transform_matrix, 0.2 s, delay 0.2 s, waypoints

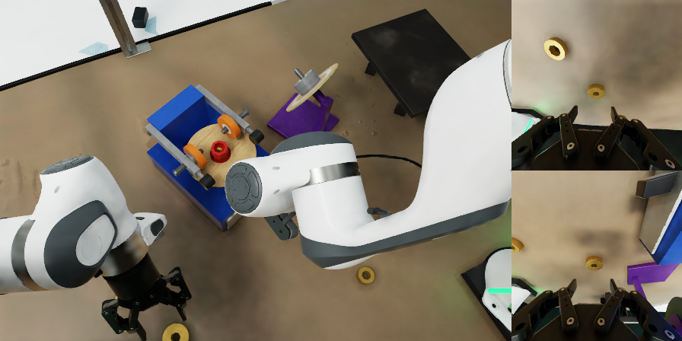R 344 -269 80, 11 -61 -78, 98 18 0, 74. L 228 150 77, -61 -1 -79, 1 -100 0, 74. Camera 136 4 788, 39 -18 -90, -42 -91 0
right matrix: -0.138 0.984 0.112 0.344 0.772 0.178 -0.610 -0.269 -0.620 0.002 -0.784 0.080; gripper: 0.074
left matrix: 0.789 0.012 -0.614 0.228 0.012 -1.000 -0.005 0.150 -0.614 -0.003 -0.789 0.077; gripper: 0.074

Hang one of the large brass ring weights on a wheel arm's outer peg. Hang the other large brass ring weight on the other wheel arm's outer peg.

right matrix: -0.137 0.984 0.112 0.344 0.772 0.177 -0.610 -0.269 -0.620 0.003 -0.784 0.080
left matrix: 0.788 0.012 -0.616 0.228 0.011 -1.000 -0.007 0.149 -0.616 -0.001 -0.788 0.076
